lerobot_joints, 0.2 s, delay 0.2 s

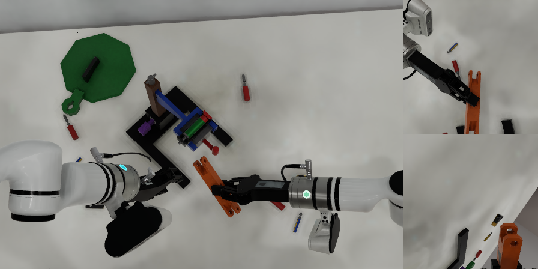R joints 12 100 -119 -57 125 59 -244, 289 -55 101, 21 89 -39, -51 44 74, 18. L joints -81 -67 177 110 -67 -21 53, 293 39 169, 23 -45 -86, -36 78 -50, 32. Camera 111 -3 1038, 29 -3 -96, -9 -100 0
{"right_j1.pos": 11.5, "right_j2.pos": 99.9, "right_j3.pos": -119.0, "right_j4.pos": -57.2, "right_j5.pos": 124.8, "right_j6.pos": 58.7, "right_j7.pos": -243.9, "right_grip.pos": 29, "left_j1.pos": -80.7, "left_j2.pos": -66.6, "left_j3.pos": 177.4, "left_j4.pos": 109.9, "left_j5.pos": -66.5, "left_j6.pos": -20.9, "left_j7.pos": 53.4, "left_grip.pos": 51}

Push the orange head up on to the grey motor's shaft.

{"right_j1.pos": 13.0, "right_j2.pos": 104.1, "right_j3.pos": -118.1, "right_j4.pos": -51.1, "right_j5.pos": 126.9, "right_j6.pos": 64.2, "right_j7.pos": -248.9, "right_grip.pos": 0, "left_j1.pos": -77.3, "left_j2.pos": -67.4, "left_j3.pos": 172.0, "left_j4.pos": 109.7, "left_j5.pos": -68.9, "left_j6.pos": -26.2, "left_j7.pos": 61.8, "left_grip.pos": 51}
